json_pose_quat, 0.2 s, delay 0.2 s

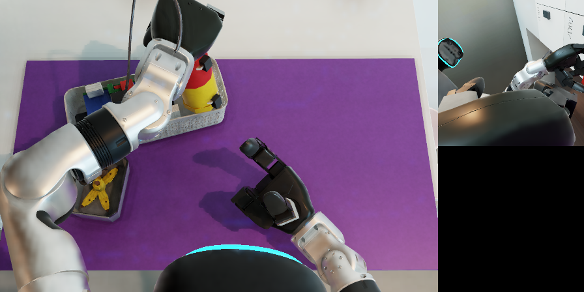R 261 -15 159, 9 33 94, 90 38 -22, 70, tips -33 40 137, -36 122 128, -56 41 57. L 422 89 168, 19 13 -97, 88 -45 11, 56, tips 7 51 133, 7 116 137, 44 42 57. Camera 13 6 855, 37 4 -93, 8 -100 -1
{"right": {"position": [0.261, -0.015, 0.159], "rotation": [0.828, -0.164, -0.052, -0.534], "gripper": 0.070, "thumb": [-0.033, 0.040, 0.137], "index": [-0.036, 0.122, 0.128], "middle": [-0.056, 0.041, 0.057]}, "left": {"position": [0.422, 0.089, 0.168], "rotation": [0.006, -0.844, -0.523, -0.117], "gripper": 0.056, "thumb": [0.007, 0.051, 0.133], "index": [0.007, 0.116, 0.137], "middle": [0.044, 0.042, 0.057]}}

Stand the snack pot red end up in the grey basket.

{"right": {"gripper": 0.076, "index": [-0.035, 0.121, 0.128]}, "left": {"position": [0.423, 0.085, 0.137], "rotation": [0.002, -0.847, -0.518, -0.117], "gripper": 0.011, "thumb": [0.007, 0.050, 0.134], "index": [0.007, 0.115, 0.137]}}
